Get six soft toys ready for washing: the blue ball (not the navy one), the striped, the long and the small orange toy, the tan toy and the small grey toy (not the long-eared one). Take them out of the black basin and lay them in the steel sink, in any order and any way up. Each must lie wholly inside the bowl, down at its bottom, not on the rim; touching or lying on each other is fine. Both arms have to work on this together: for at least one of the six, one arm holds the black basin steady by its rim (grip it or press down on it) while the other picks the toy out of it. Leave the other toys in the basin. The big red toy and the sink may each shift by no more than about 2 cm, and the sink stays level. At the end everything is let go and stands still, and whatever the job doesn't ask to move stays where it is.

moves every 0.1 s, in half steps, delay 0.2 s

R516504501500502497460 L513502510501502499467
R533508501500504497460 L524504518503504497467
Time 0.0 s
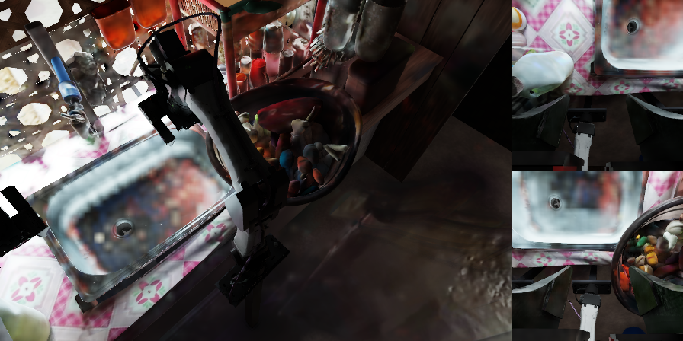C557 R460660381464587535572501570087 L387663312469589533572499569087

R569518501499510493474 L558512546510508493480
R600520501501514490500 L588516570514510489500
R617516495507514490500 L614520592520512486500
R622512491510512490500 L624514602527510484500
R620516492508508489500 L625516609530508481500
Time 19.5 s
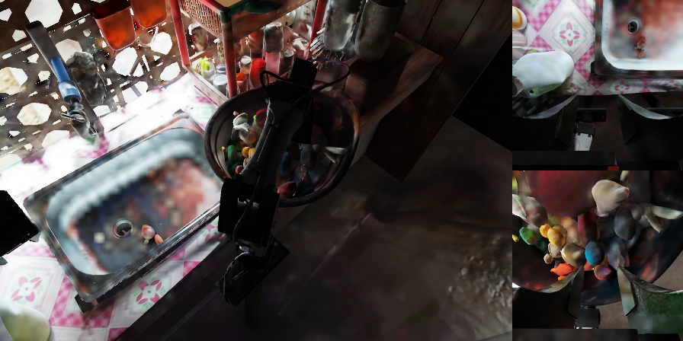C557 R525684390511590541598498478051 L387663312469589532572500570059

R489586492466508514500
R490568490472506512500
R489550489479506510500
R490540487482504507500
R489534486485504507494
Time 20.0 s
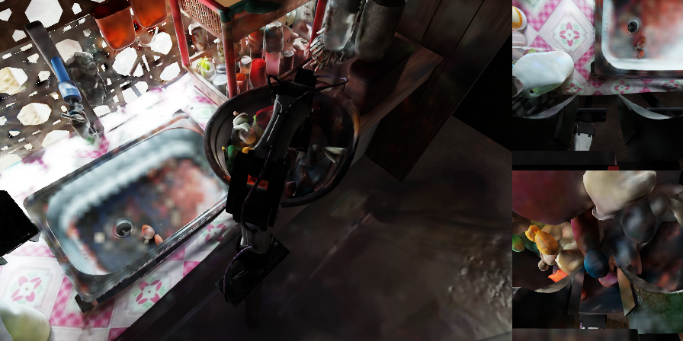C557 R525696391505596526597502474051 L387663312469589532572500570059

R489532486485504507494
R489532486485504507488
R487532485485504507488
R490530485486504506488
R491520486489502503488
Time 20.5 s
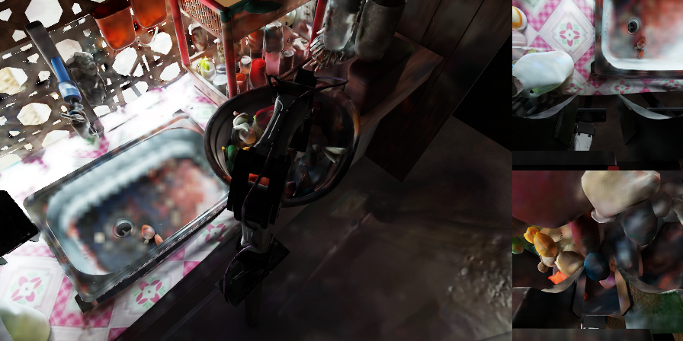C557 R524698391504597525596503473038 L387663312469589532572500570059

R496512487492500500488
R499506490494500500488
R500504492496500499488
R500504492496500499494
R500504492496500499494
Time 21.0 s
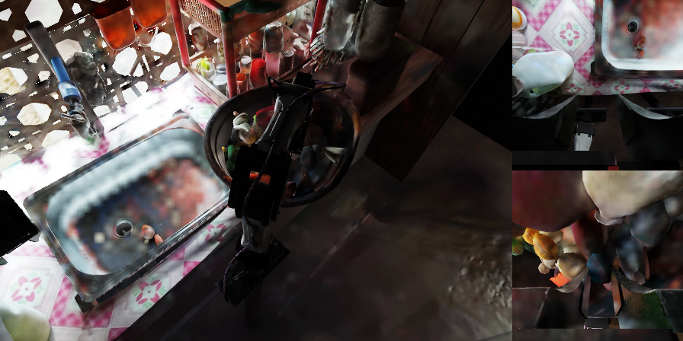C557 R523700390502597522596504472029 L387663312469589532572500570059

R501504493497500500494
R501504493497500500504
R501502493
R500502494
R500502494
R500502494
R500502494
R500502494
R500502494
R500502494
R500502494
R500502494
R500502494
R500484494503500497500
R500468494510500496500
R500424497527500490500
R500382497544500484500
R466354495556492483500
R432338501564484484500
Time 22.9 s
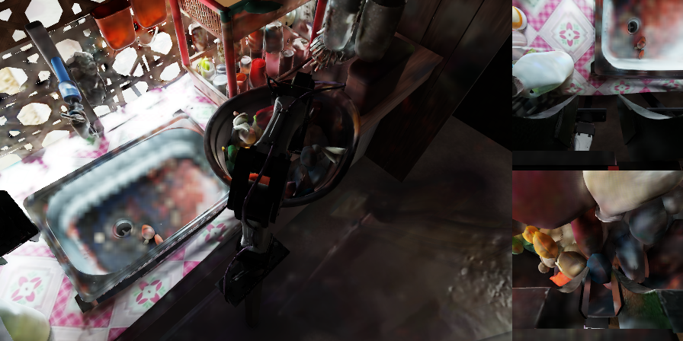C557 R523697389505597525596503472029 L387663312469589532572500570059

R383370502552474493500
R353406498540470503500
R339440493527468510500
R336456487520472514500
R336466484519474515500
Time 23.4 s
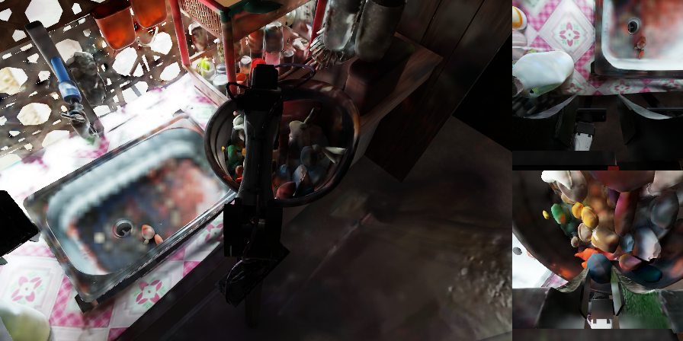C557 R496681383498590543600502499029 L387663312469589532572500570059

R336472484517476517500
R336488487516478518500
R334502494513480521500
R332526506511482523500
R328538513512482525500
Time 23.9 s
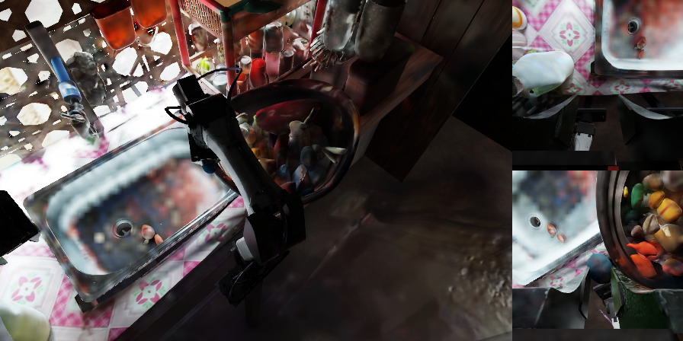C557 R467684374487591539597504523029 L387663312469589532572500570059

R332556520513484527500
R336568524513484530500
R350586529510486530500
R357596534509488531500
R370608535507490532500
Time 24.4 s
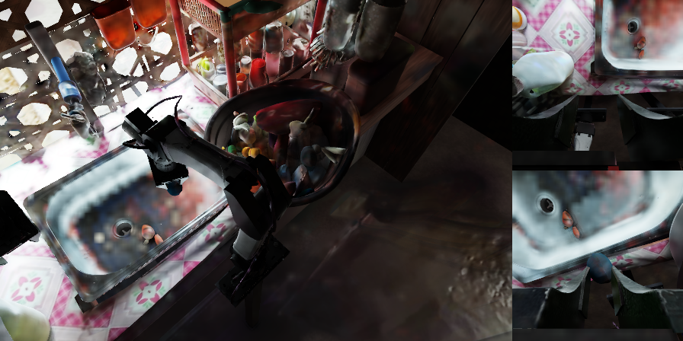C557 R444706370483594530592504538029 L387663312469589532572500570059

R377614534506490534500
R391620536505492532500
R396622540505494532500
R404622540502496527500
R413622540500498523500
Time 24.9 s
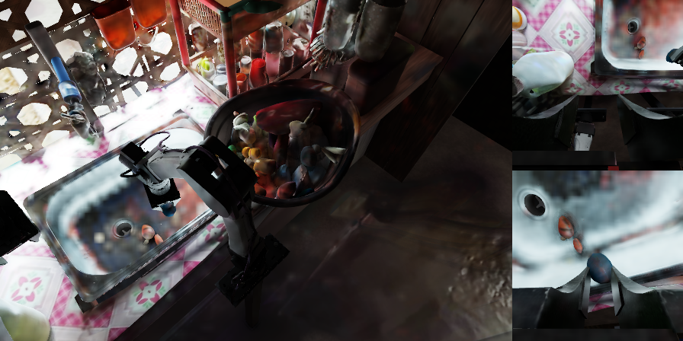C557 R436742370487597522591503541029 L387663312469589532572500570059

R417596539500498520500
R423570539500498517500
R417532542503498520500
R413512546506498523500
R420504542506498523500
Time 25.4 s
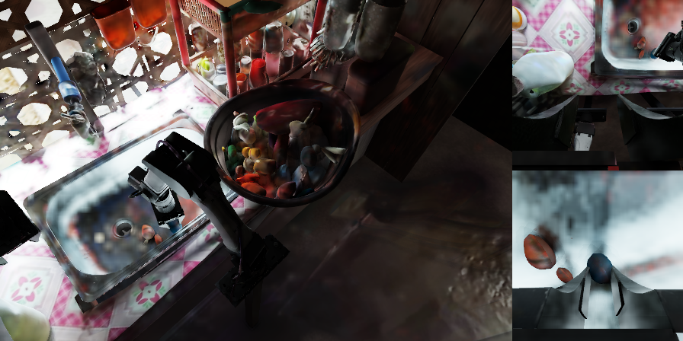C557 R435765369494599515591499541029 L387663312469589532572500570059

R430504535504498521500
R432498534506498523520
R432496534507498524520
R434494533507498524515
R434484533507498524500
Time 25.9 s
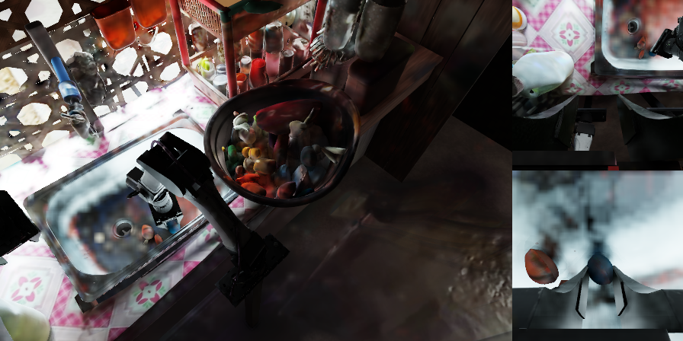C557 R434768370495599514591499541048 L387663312469589532572500570059

R434484533507498524500
R434484533507498524500
R442486527506498520500
R461490517504500513500
R482496507501500507500
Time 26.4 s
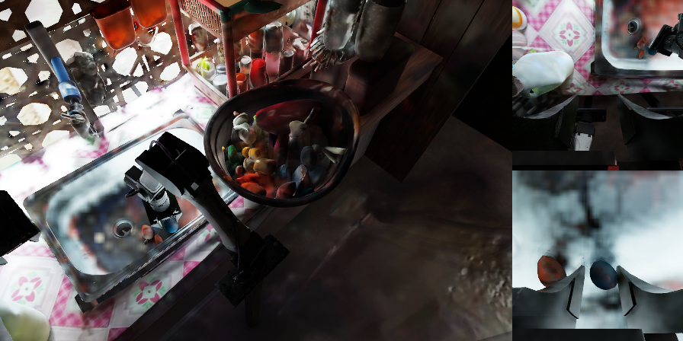C557 R428766373488598516591504542048 L387663312469589532572500570059

hold
hold
R503502497
R506502497
R504502499
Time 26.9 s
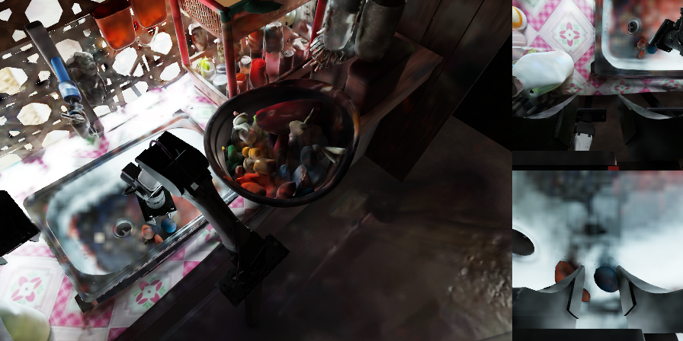C557 R425766374484597517590507542048 L387663312469589532572500570059

R504500499
R504500499
R504500499
R504500499
R504500499
R506484497
R506466497
R506416494503500500500
R506368494507500504500
R501318499513500513500
R504300496516500515500
R521308487516500510500
R534320483513498504500
R545324488514496500500
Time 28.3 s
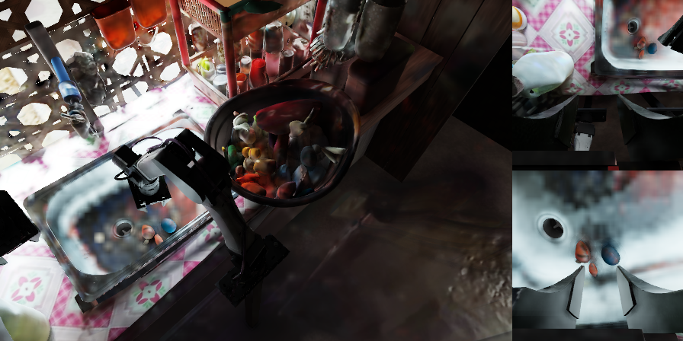C557 R424737375475594524589513543048 L387663312469589532572500570059

R554318497518494501500
R575320504520490500500
R598326506521486496500
R630346516521482487509
R654364517520478483509
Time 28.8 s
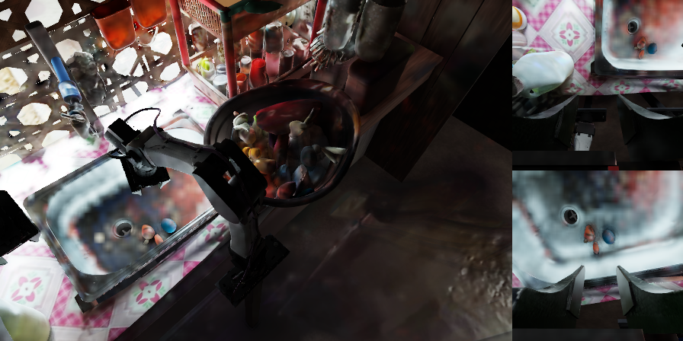C557 R431705374469590530587514547048 L387663312469589532572500570059

R675394516518470476506
R687416513517464472500
R690442510514458469500
R687458510512452467500
R683476511512448467500
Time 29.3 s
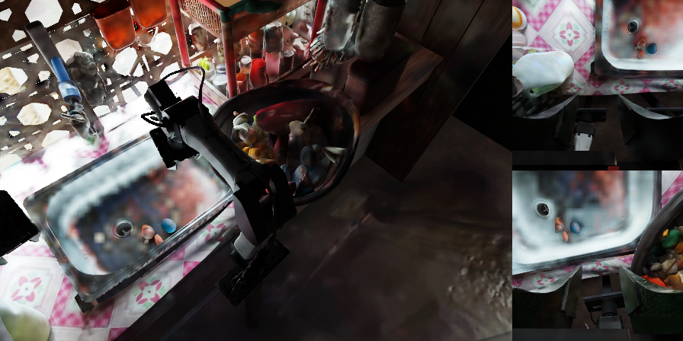C557 R463687382478590537584498554057 L387663312469589532572500570059

R677490511512446467500
R664502510510444467500
R651510509508444469500
R609508506507450476500
R572504504507456482500
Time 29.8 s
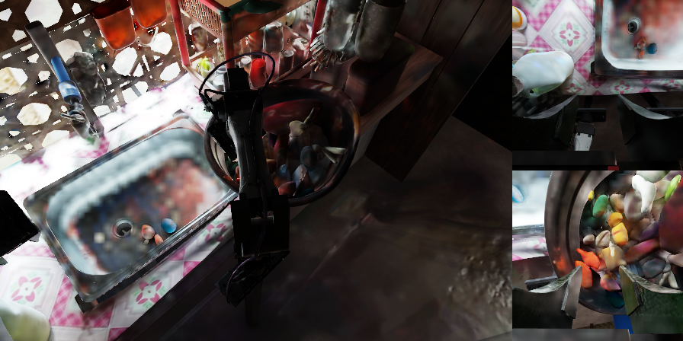C557 R501687387489592538572481567057 L387663312469589532572500570059

R528502503506464489500
R507500501503474494500
R499500499503484497500
R499500499503490500500
R497498497503494500500
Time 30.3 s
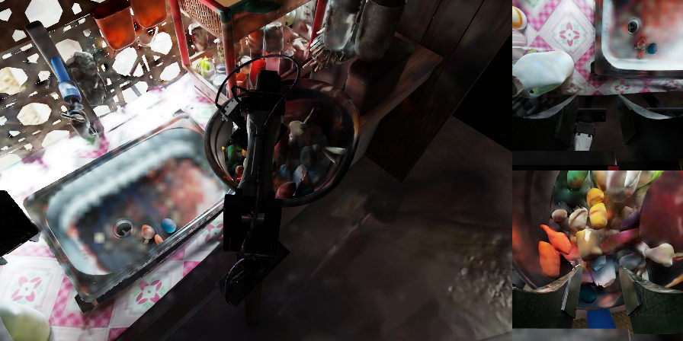C557 R510687388490592538558475577057 L387663312469589532572500570059

R499498496501494501500
hold
R500498497
R499498496
R499496496
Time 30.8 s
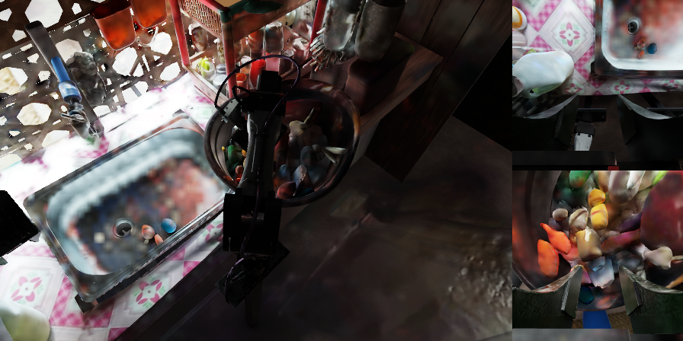C557 R510688388488592537556475579057 L387663312469589532572500570059

R500496497
R500494497
R500494497
R500496497
hold
hold
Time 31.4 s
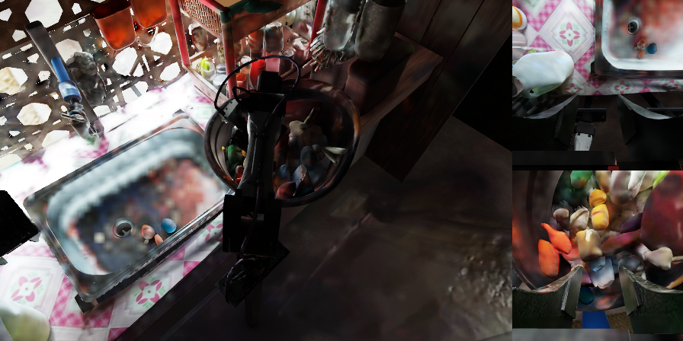C557 R510687388488592538556475579057 L387663312469589532572500570059

hold
R500514500494498500500
R500526500489496500500
R499560499475494500500
R499592499460494503500
R497604500455494503500
R496596499456496505500
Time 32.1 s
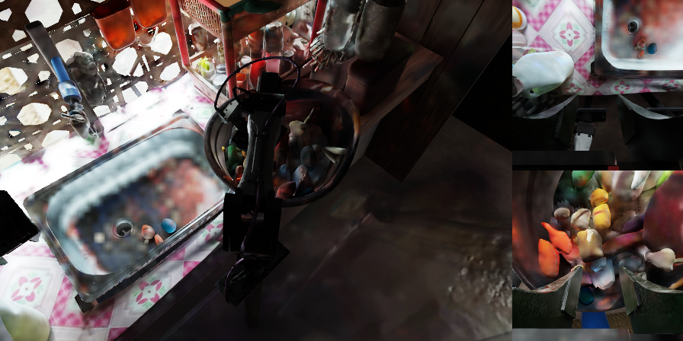C557 R510692388487594531555481581057 L387663312469589532572500570059

R496568501469496503500
R496552501476498502500
R496536501484498502500
R496526501489498500500
R499520501492498500494
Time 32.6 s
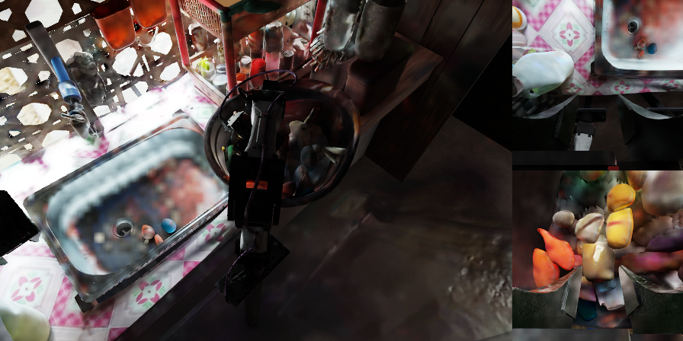C557 R510704388485598512555498584057 L387663312469589532572500570059

R499520501492498500494
R499520501492498500488
R497518500494498500488
R499514501494498500488
R499510501497498500488
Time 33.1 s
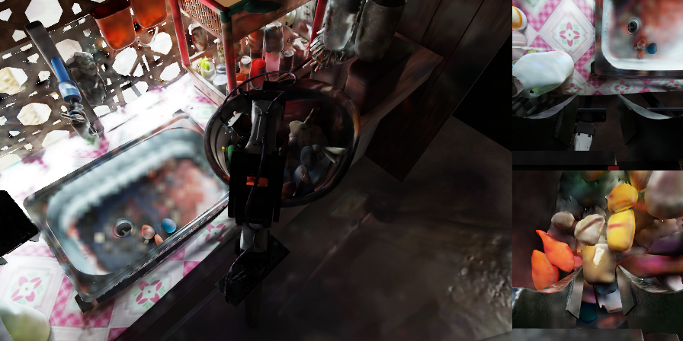C557 R510706388485598510555500584044 L387663312469589532572500570059

R499508501499498499488
R499504501499498499488
R497504500500498500488
R499504501500500500494
R499504501500500500494
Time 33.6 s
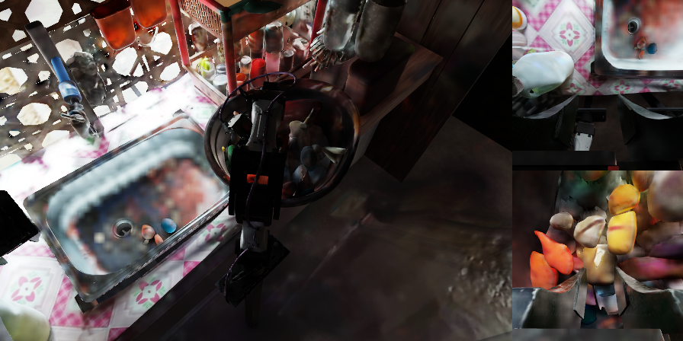C557 R510706388485598509554500584038 L387663312469589532572500570059

R499504499500500500494
R499504499497500500504
R497504497
R499502499
R499484499507500501500
R499468501514500500500
R499426504534500497500
R499384504552500495500
R490344507566502495500
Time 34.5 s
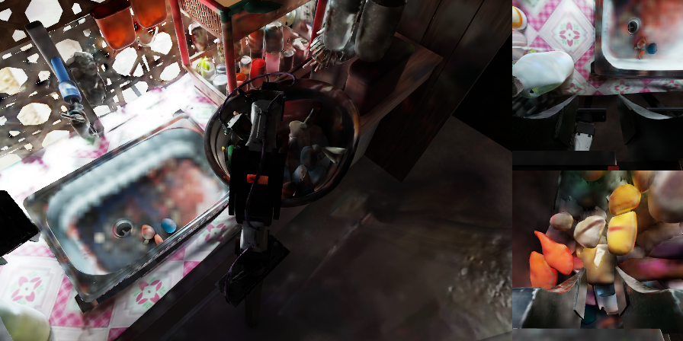C557 R510706388486598511554499584038 L387663312469589532572500570059

R482322510574506497500
R428346519557514508500
R383376517538526518500
R347424513513536527500
R342454513499548533500
